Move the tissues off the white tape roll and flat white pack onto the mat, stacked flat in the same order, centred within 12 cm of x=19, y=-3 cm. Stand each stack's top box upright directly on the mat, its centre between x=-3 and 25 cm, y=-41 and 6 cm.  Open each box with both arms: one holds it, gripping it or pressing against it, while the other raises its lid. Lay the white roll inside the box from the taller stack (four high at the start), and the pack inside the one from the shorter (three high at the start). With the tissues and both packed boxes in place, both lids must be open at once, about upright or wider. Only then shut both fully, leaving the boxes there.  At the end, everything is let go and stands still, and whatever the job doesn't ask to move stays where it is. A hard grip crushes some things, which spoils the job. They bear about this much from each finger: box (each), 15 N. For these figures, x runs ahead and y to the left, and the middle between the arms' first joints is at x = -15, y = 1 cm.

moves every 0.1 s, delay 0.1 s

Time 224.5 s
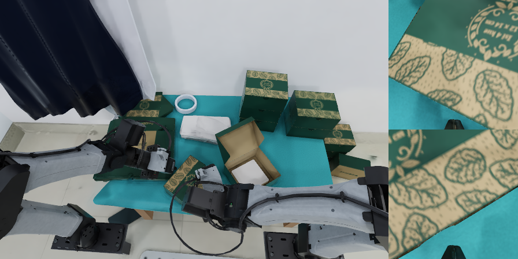C557 R504674302483587547593498537000 L478671324575566504483525405000

R498498500
R498498499
R499498500
R499499500
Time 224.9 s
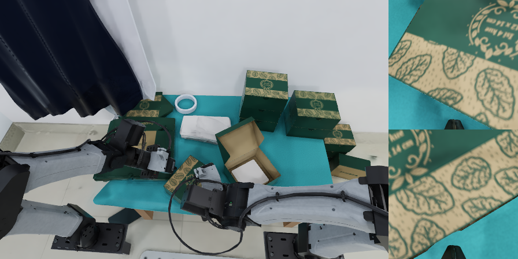C557 R504673302482587546593499537000 L477671324575566504483525405000

hold
hold
R499499502 L501500499
R498499503 L503500498
R496499504 L504500497
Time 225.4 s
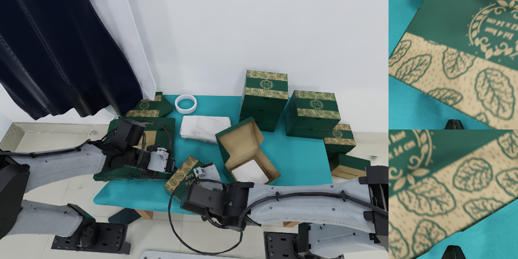C557 R503673302482587546593499538000 L478671324575566504483525405000

R495500504 L504500496
R496501503 L503500496
R497500502 L502500495
R497500502 L502500495
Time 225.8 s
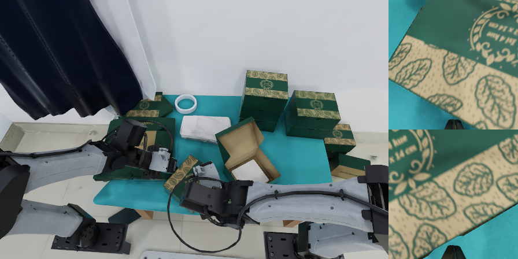C557 R503673303482587546593500538000 L478672324574567506485525405000

R497500502 L502499494
R497500502 L502499494
R497500502 L502499495
R497499502 L502499495
R497499502 L502498495
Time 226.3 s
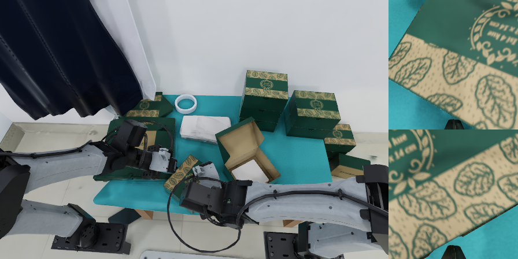C557 R503673303482587546593499538000 L478672324574567506485525404000

R497498502 L502498495
R498498502 L502498495
R498498502 L502499495
R498498502 L502499495
R498498502 L502499496
R497498502 L502500496
R497497502 L502500495
R498495502 L502502495
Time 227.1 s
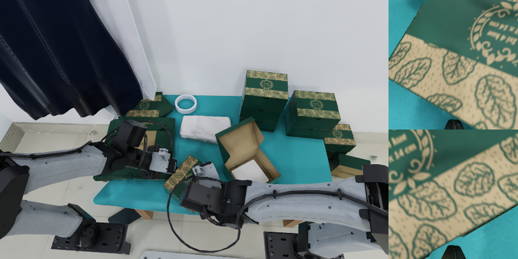C557 R503673303482587546593499538000 L478672324574567507485526405000

R498492502 L502502495
R497488502 L502502495
R497483502 L502502496
R496478504 L502502496
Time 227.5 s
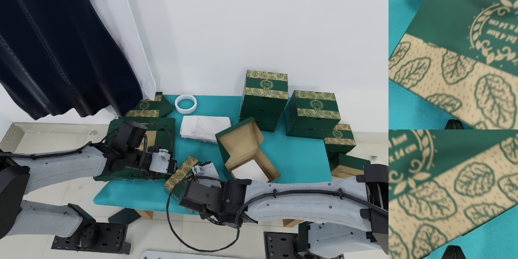C557 R503672303483588545592498538000 L478672324574566507485527405000

R494473505502501503500 L502502496
R492468506502501504500 L502502496
R490464508502501505500 L502502496
R487462511503501505500 L502502496
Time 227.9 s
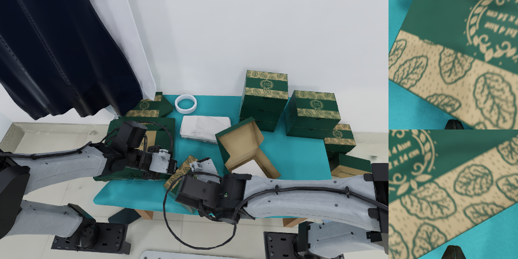C557 R502667303485589544592497538000 L478672324574566507485527405000

R485464512503501505500 L502502496
R487473511503501505500 L502501496
R489480509502500503500 L502501496
R492487508 L502501496
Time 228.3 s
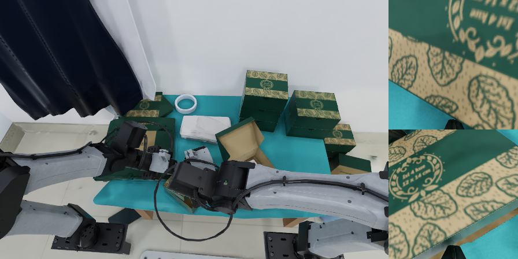C557 R498656306482587545593500537000 L478672324574567507485527405000

R492489507 L502501496
R497497504 L502501496
R501503502499500496500 L502501497
R502505501499500495500 L501501498
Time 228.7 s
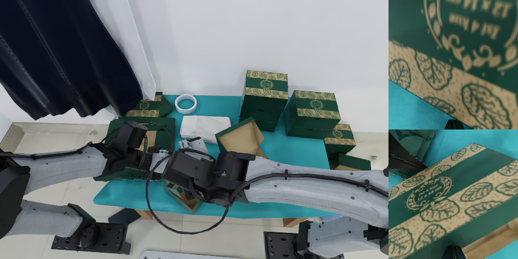C557 R494649309478585547593504537000 L478672323575566506484526405000

R502506502499500495500 L501500499
R501505502499500495500 L501500499
R501505503499500495500
R503507501499500495500
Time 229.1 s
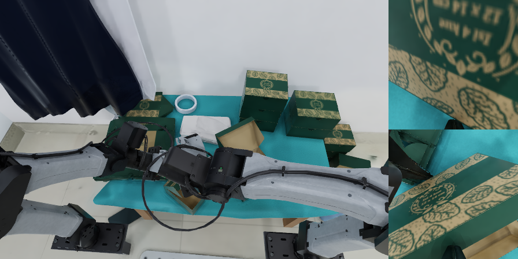C557 R492647310478585547593504537000 L479672323575566505484526405000

R505510499498500495500
R507512498498500495500
R508513498498500495500
R508513498498500495500
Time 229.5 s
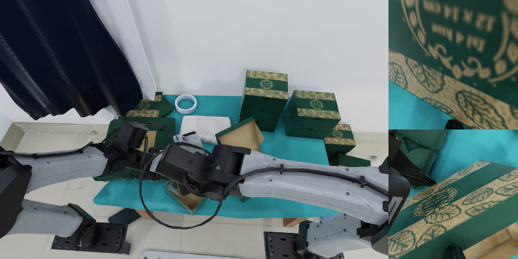C557 R491646311478585547593504537000 L479672323575566505484525405000

R508513498498500495500
R508513498498500495500
R508512498498500495500
R508512498498500495500
R507512498498501495500
R507512498498501496500
R506511499499501496500
R506510499499501496500
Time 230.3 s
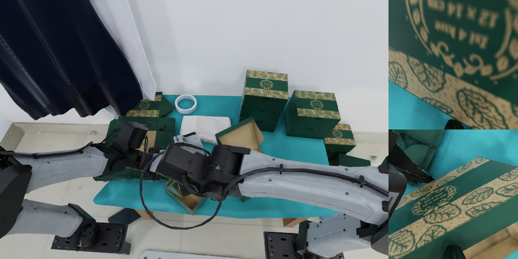C557 R492647310478586547593503538000 L479672323575566505484525405000

R506510499499501496500
R503508500499501496500 L496500504
R500506500499501497500 L493500506
R499500501499501497500 L491498508
R500494500 L490496511
R502487499 L487488512504500500500
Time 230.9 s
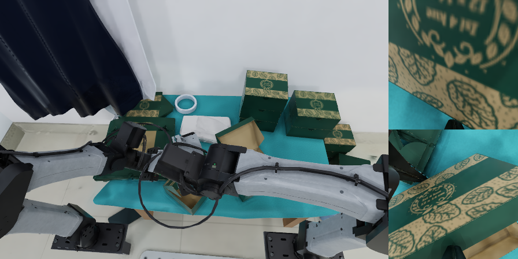C557 R492647310480587546593501538000 L477673322575566502484522404000

R503481498 L484481514506499500500
R508485493 L474477519513496500500
R513491489 L465474521519495500500
R514494489 L471480520519495501500
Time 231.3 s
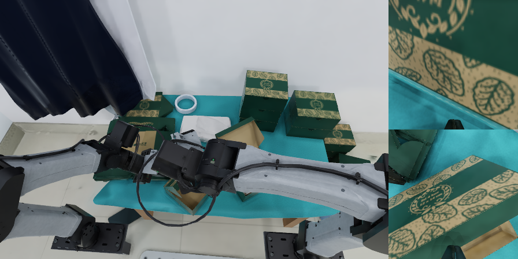C557 R492645310483588545593499537000 L472670319576565497482516403000

R517501488 L474486504520495504500
R517509487 L474490488519493506500
R517513486 L471489483520490507500
R514512488 L483490484521488508500
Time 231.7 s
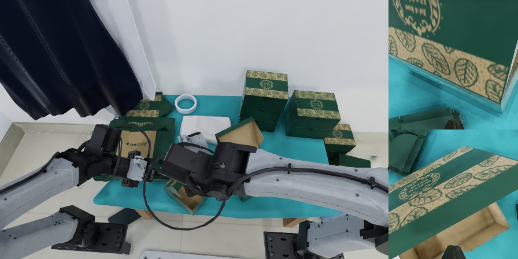C557 R496645308483588545593499537000 L465664315578563508484531406000

R513512488 L495495482519485508500
R513513489 L500498482517481508500
R511509491 L494503499511477507500
R511509492 L496503510512471506500
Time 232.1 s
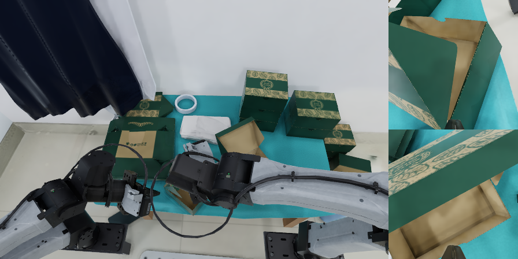C557 R499650306483588545593499537000 L469659298579560515479549416000

R510510491 L502504509514469506500
R512513490 L509498504518468503500
R510508492 L501495522516466500500
R508507494 L503493530519463497500
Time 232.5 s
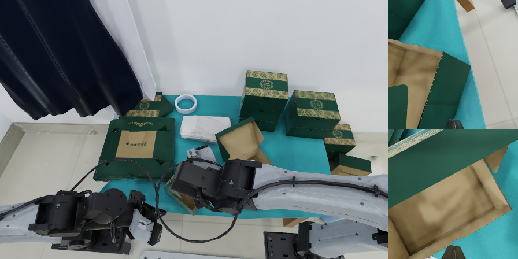C557 R501654304483588545593499537000 L474662287573565521476553419000

R506506495 L509487527520466494500
R506507495 L512488520520470495500
R506506495 L512479522518472491500
R506504496 L516471522517475486500
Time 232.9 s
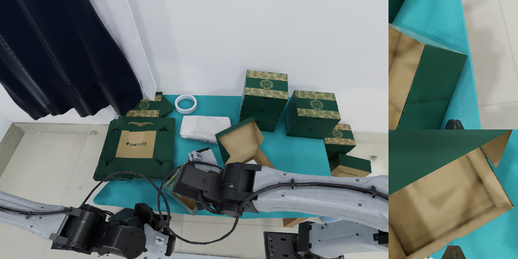C557 R501656304483588545593500537000 L476669285562566541484562423000

R506502496 L515471521515478486500
R506501496 L514474520514481488500
R505501496 L513474519512483488500
R505501496 L512474517512485488500
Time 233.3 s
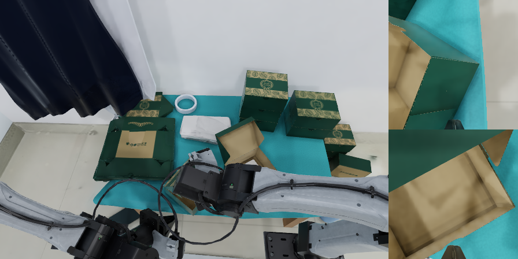C557 R501657304483588545593500537000 L480670285558561553493569428000

R506501496 L512475516511486489500
R504500497 L513475515511487489500
R502499498 L513475514511488489500
L510475515510489489500
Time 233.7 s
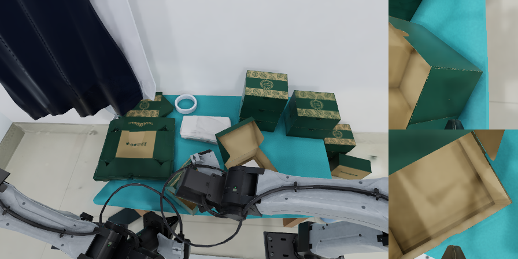C557 R502657303482587546593500537000 L482670285557559558496572431000

L508474516509489489500
L507473516509490490500
L507474515508491490500
L506474515508491490500
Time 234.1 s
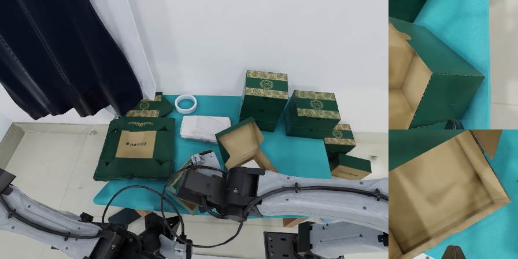C557 R502657303482587546593500536000 L483670285556557560498573432000

L505475515508491491500
L504477514508492492500
L502482512507493493500
L499488511506494495500
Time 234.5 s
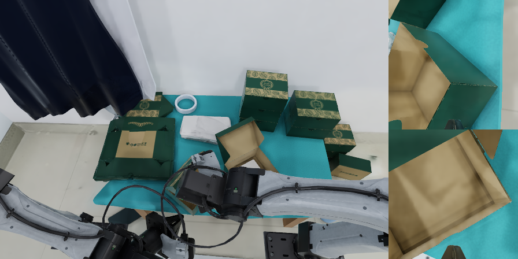C557 R502657303482587546593500536000 L485667286557553563504575433000

L499491509505496497500
L499494506503497498500
L499496504
L500498501
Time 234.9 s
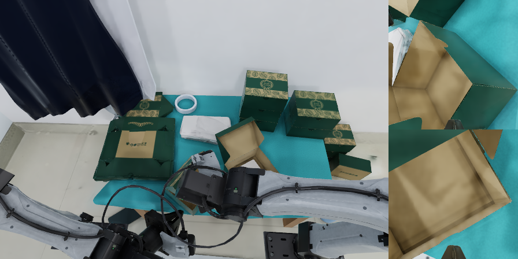C557 R502657303482587546593500536000 L484664288556548567509577437000

hold
hold
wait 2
R497502502 L507504508
R495503505 L514508516
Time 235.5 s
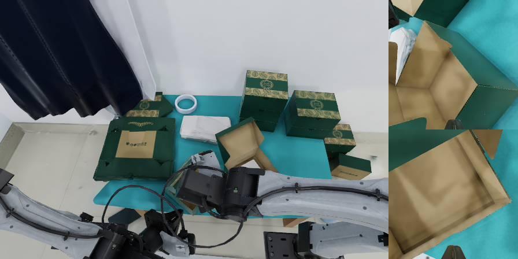C557 R502657303482587546593500536000 L485663289556547568512577437000

R493506507 L514511519501502504500
R491509509 L508519516503505511500
R490511509 L502528509503506512500
R490509510 L500535504502506511500
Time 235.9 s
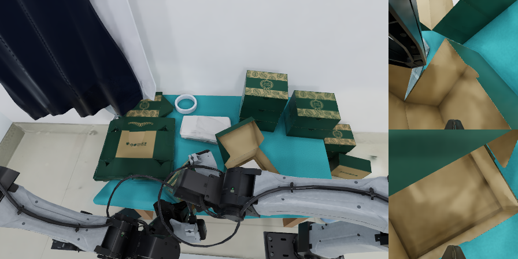C557 R500658304480586547593501537000 L492661295557543570520575437000

R491503509 L494537501501506512500
R492497507 L490534500501505512500
R485485511 L491525498501504509500
R478474516 L491521498501503508500
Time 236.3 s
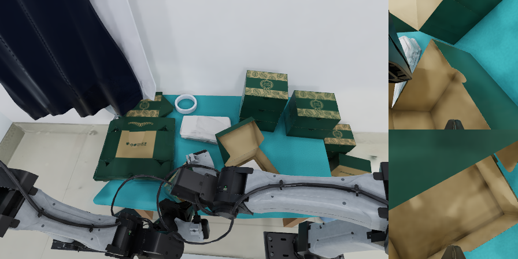C557 R499660305482587546593499536000 L493666296557545569517576437000

R472469521497499500500 L491519498501503508500
R470469523495499498500 L491518499501503508500
R474477519494499498500 L491518498501503508500
R471483520494498499500 L491517498501503507500
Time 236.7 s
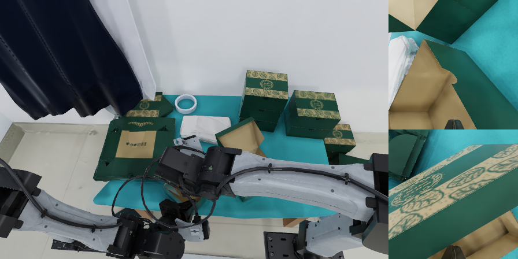C557 R492651311484588545594499535000 L493667296557545569515576437000

R469486523492498498500 L492514498500503506500
R471489521493498499500 L496508498500502504500
R469494523493498499500 L497506498499502503500
R467497523492498498500 L497506498
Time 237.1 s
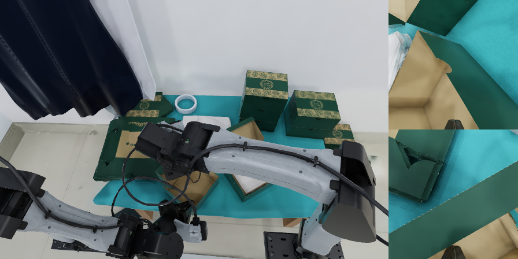C557 R483646318486591540594499535000 L492669296556546568512577438000

R468501524492498498500 L497506499
R473505520493498499500 L497505499
R481505514495498499500 L497505499
R485504511496499500500 L497505499
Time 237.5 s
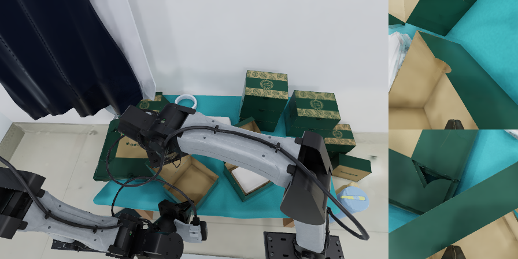C557 R474646324488593534593499536000 L492670296556547568511577438000

R491503507497499500500 L497505499
R495503506 L498505499
R500501502 L497497499
R504500499 L497489499
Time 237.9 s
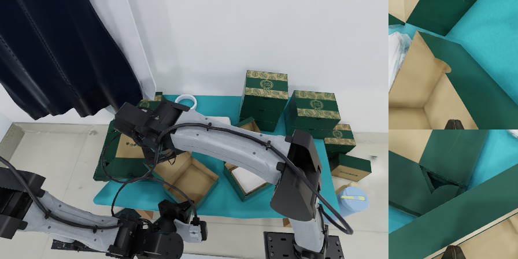C557 R472646325488593533593499536000 L492670296556547568511577438000

R509494494 L499479499
R514488489 L504470500
R517478486 L507464496500499494500
R516469484 L510457493500499490500
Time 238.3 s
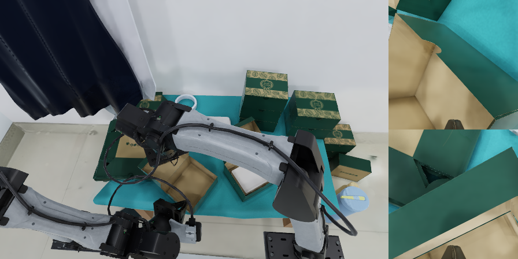C557 R475646324489594532593498536000 L487669296552553567501578437000

R509477487 L512461495500498489500
R502486493 L513466498499497488500
R499492498 L513472501500496488500
R500493499 L512474501500496489500
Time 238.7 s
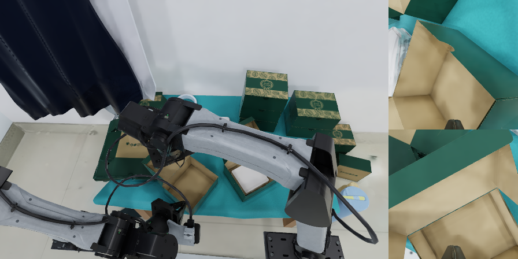C557 R478641321489594532593498537000 L487666295553554566500578437000

R500493499 L512474501500496489500
R500493499 L512474501500496489500
R499493499 L509477501500497491500
R498492499 L505486501501498494500
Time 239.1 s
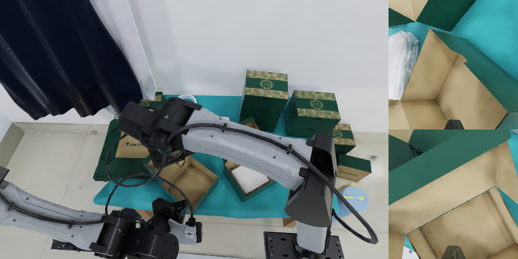C557 R479641320490594532593498537000 L489662295555551566505577437000

R498494500 L502494501501498497500
R499496500 L501498501
R500497500
hold
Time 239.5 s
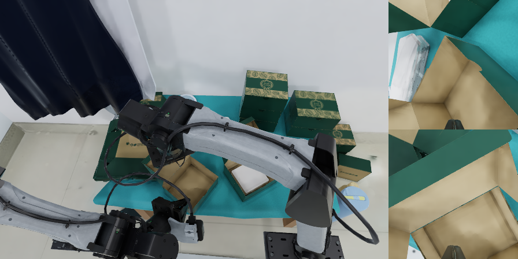C557 R478639320488594531593499537000 L489659295556548568510577437000

hold
hold
hold
hold
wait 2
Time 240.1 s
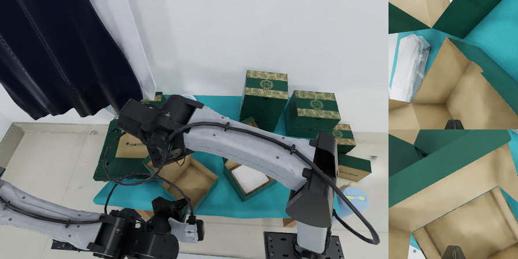C557 R478639320488594531593500537000 L490659295556548568510577437000

hold
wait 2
R512500509500496500500 L503490508497497498530
R524500517499492500500 L505480517494493496530
R524502516499492499500 L505481515494493496517
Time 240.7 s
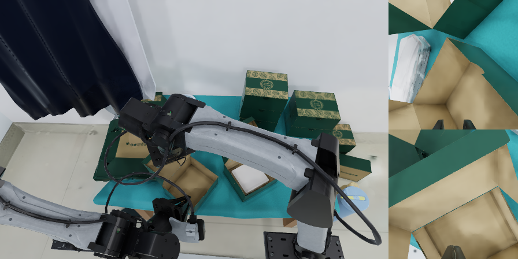C557 R479638321486594531593501538000 L490658296555548569511577437021

R527508517499489497500 L504480516493493494500
R528514517498487496500 L503481519492492494500
R534516518497484495500 L503477524491490493500
R527513515498487496500 L503481516492493493500
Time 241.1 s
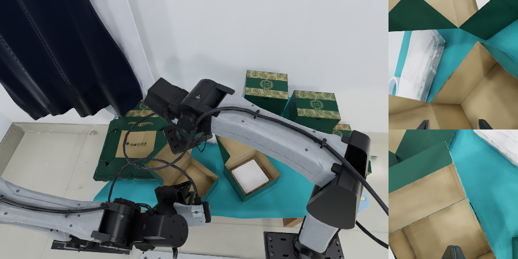C557 R489636328483594531590502543000 L492651303549550571520573435030

R526511514498485496500 L503484517492493493500
R527512515498484496500 L501486520491492493500
R533513519497483496500 L501483526491490493500
R525513514498486497500 L502488518492493494500
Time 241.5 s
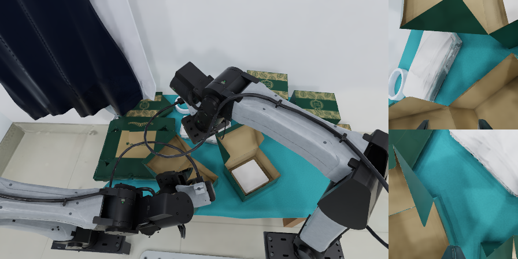C557 R499635335481594529586501552000 L493645310545552573532567433030

R524513513498484498500 L502492519492494495500
R526513514497483498500 L500496522491493496500
R532513518497483497500 L500495527490491495500
R524513512497485497500 L501496519492494496500
